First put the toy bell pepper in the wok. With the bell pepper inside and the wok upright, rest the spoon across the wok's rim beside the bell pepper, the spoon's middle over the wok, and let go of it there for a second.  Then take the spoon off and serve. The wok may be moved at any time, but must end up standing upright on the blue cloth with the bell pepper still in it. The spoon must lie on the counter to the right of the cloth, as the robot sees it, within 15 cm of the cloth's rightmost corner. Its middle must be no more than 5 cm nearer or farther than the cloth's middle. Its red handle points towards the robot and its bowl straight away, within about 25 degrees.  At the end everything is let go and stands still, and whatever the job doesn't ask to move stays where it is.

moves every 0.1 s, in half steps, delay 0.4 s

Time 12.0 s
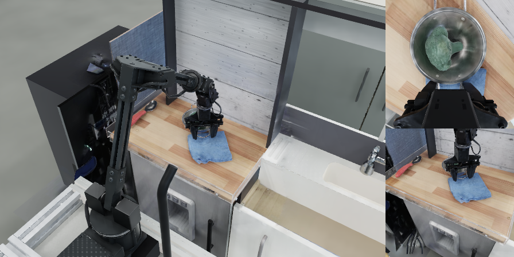C543 R506676432500600500401500484038

R490446440502578496490
R486468422502592496490
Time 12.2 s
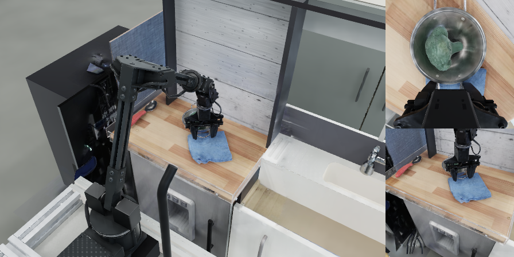C543 R505676432500600499401500484038

R491488422502598496490
R497502442502564496490
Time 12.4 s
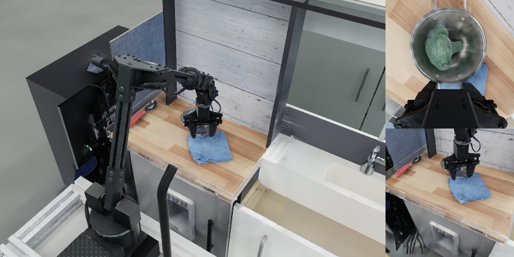C543 R505672431499600498400498490038

R501510462504528495490
R503506480503510498490
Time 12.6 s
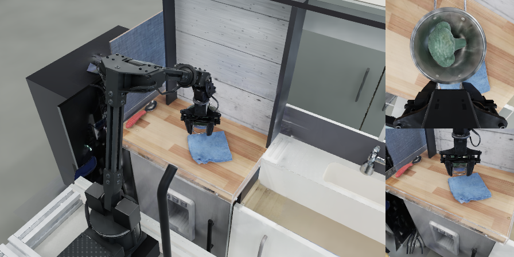C543 R503668425498600499402499522038

R506498491
R509494498
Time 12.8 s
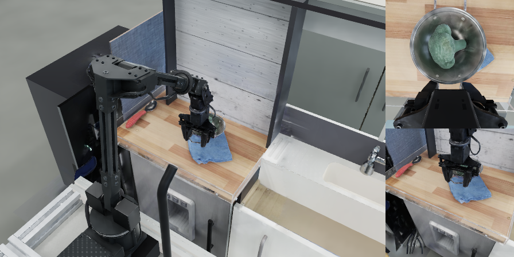C543 R501668418497600498415499552038

R507494500
R507494500
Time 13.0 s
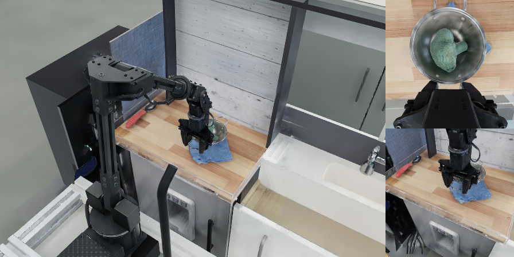C543 R501670414498600499419499558038

R507494500
R507496500
